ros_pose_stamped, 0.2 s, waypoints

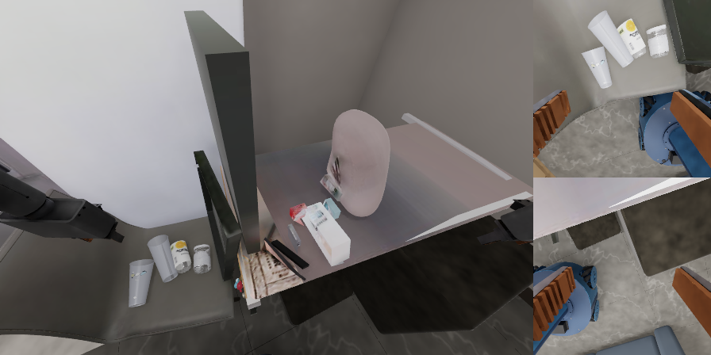R 489 -487 453, 12 0 -99, 0 -100 0, 68. L 517 399 386, 9 -1 -100, -2 -100 1, 68. Base. Head 0 48. Camera 332 2 813, 67 0 -74, 0 -100 0
right_pose: {position: {x: 0.4890, y: -0.4872, z: 0.4529}, orientation: {x: -0.998, y: 0.000, z: -0.059, w: 0.001}}
right_gripper: {position: 0.0680}
left_pose: {position: {x: 0.5167, y: 0.3987, z: 0.3863}, orientation: {x: 0.999, y: -0.010, z: 0.046, w: 0.004}}
left_gripper: {position: 0.0680}
base: {forward: 0.0000, left: 0.0000, turn_left: 0.000}
head: {pan: 0.000, tilt: 0.837}

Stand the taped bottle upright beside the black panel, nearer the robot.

right_pose: {position: {x: 0.4891, y: -0.4872, z: 0.4532}, orientation: {x: -0.998, y: 0.000, z: -0.060, w: 0.001}}
left_pose: {position: {x: 0.5168, y: 0.3990, z: 0.3866}, orientation: {x: 0.999, y: -0.010, z: 0.046, w: 0.004}}
base: {forward: 0.0194, left: -0.0037, turn_left: -0.017}
